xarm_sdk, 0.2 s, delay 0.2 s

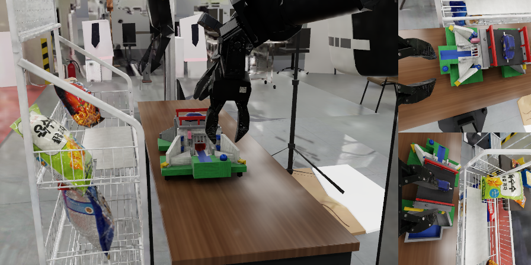R 445 -140 182, 60 16 -78, 9 -99 -13, 48. L 438 128 136, -1 -29 -96, -98 18 -5, 43. Camera 698 1046 438, -20 -94 -29, -98 21 0
right.set_servo_cartesian([444.6, -140.0, 181.9, -170.3, -37.7, -0.7])
right.set_gripper_position(440)
left.set_servo_cartesian([437.7, 127.8, 135.7, -177.2, -16.6, -101.0])
left.set_gripper_position(402)

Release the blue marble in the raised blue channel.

right.set_servo_cartesian([439.1, -203.9, 182.0, -166.4, -36.1, 6.8])
left.set_servo_cartesian([436.4, 111.7, 119.9, -178.5, -5.6, -105.8])
left.set_gripper_position(393)
